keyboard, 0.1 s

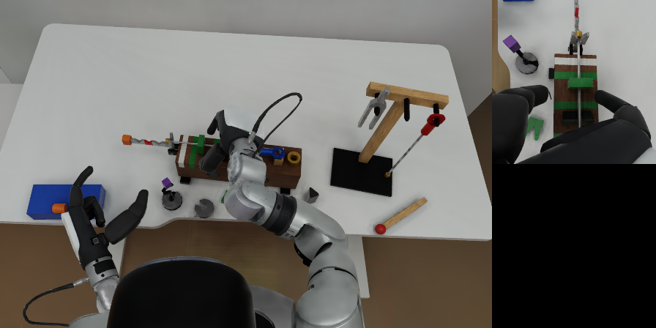R -39 727 416, -49 85 16, 11 -13 99, 52, tips -9 75 196, -13 146 199, -17 98 120, -37 101 116, -58 102 120. L -227 732 320, 35 0 94, -93 -15 34, 102, tips -6 42 204, -4 162 209, 5 92 125, 26 97 121, 46 101 126. Camera 868, 5 89 45, 100 -5 0

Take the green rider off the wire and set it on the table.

R> f1 x2
